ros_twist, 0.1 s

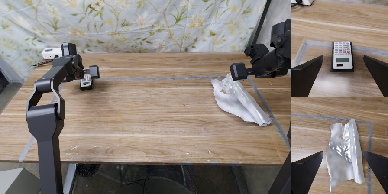R 481 -363 184, 49 4 -87, 12 -99 2, 86. L 629 358 72, 64 11 -76, 17 -99 -1, 86. Camera -39 17 635, 68 3 -73, 1 -100 -3

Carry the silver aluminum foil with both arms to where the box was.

right_twist: {linear: {x: 0.053, y: -0.153, z: -0.189}, angular: {x: 0.12, y: 0.25, z: 0.11}}
right_gripper: {position: 0.086}
left_twist: {linear: {x: 0.000, y: 0.000, z: 0.000}, angular: {x: 0.00, y: 0.00, z: 0.00}}
left_gripper: {position: 0.086}
